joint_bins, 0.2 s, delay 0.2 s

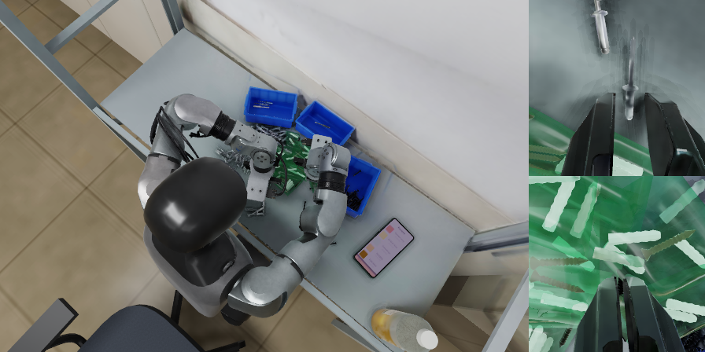R joints -93 -17 42 52 90 87 -30, 329 -42 14, 14 6 -99, 45 -89 1, 2. L joints -101 50 -99 -12 -18 5 -65, 207 41 13, -24 -13 -96, -49 87 0, 16. Camera 30 -128 881, 23 20 -95, 67 -74 0

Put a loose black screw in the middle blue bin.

126 118 116 99 120 130 131 0 128 128 128 128 128 128 128 54
